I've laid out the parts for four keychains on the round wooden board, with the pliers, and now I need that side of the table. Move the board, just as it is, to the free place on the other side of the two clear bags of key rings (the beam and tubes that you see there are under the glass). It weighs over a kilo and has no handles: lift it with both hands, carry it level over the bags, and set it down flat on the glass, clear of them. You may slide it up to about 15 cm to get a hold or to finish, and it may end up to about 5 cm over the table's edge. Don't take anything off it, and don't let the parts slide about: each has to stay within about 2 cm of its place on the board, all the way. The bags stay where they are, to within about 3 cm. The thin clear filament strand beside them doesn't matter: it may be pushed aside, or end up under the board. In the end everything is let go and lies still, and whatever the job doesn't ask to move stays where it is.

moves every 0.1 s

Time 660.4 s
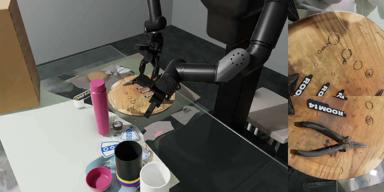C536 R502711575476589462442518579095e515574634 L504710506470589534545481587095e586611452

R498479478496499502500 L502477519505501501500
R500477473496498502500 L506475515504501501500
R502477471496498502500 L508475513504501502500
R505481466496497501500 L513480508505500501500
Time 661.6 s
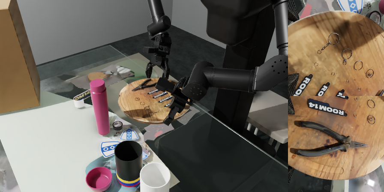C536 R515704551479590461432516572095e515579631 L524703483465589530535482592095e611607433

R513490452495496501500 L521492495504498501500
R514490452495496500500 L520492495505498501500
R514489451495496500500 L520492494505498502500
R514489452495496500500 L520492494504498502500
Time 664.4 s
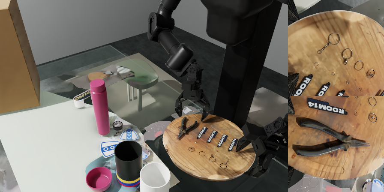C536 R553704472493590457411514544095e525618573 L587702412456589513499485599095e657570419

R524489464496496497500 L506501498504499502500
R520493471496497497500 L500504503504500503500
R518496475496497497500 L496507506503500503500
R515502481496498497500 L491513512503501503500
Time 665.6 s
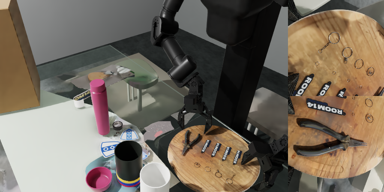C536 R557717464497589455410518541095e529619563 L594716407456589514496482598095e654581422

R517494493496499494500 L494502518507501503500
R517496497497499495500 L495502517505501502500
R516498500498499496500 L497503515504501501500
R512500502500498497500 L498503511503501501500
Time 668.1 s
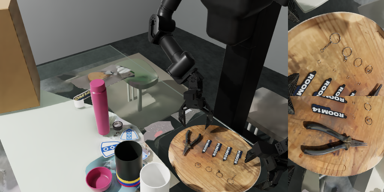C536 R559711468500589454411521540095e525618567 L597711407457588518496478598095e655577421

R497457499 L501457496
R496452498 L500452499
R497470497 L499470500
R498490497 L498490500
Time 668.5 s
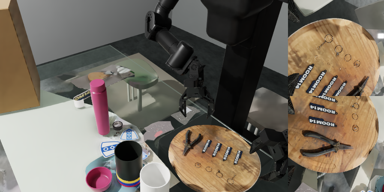C536 R558697467500588453411521540095e521616570 L597697405457588517496479598095e659564418

L499500503
hold
hold
hold
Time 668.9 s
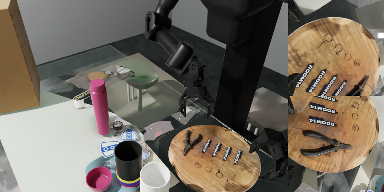C536 R558698467500589454411521540095e521616570 L597697406457588518496478598095e659564418

hold
hold
hold
hold
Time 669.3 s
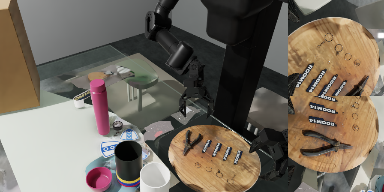C536 R558698467500589453411521540095e521616570 L597697406457588518496478598095e659564418

hold
hold
hold
hold
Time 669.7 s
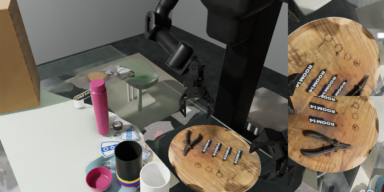C536 R558698467500589453411521540095e521616570 L597697406457588518496478598095e659564418

hold
hold
hold
hold
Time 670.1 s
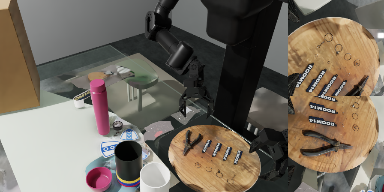C536 R558698467500589453411521540095e521616570 L597697406457588518496478598095e659564418

done
